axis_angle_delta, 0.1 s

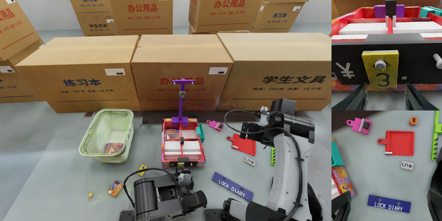R 251 -309 294, 43 -17 -89, -37 -93 -1, 98. L 206 -4 48, 98 -1 -22, -2 -100 -2, 48. Camera -71 69 822, 68 1 -73, -1 -100 -2

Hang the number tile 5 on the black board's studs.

right position: 0.0 0.0 0.0; gripper: 9.8
left position: -1.0 0.5 0.3; rotation: -0.25 -0.94 -0.24 1.9; gripper: 4.8
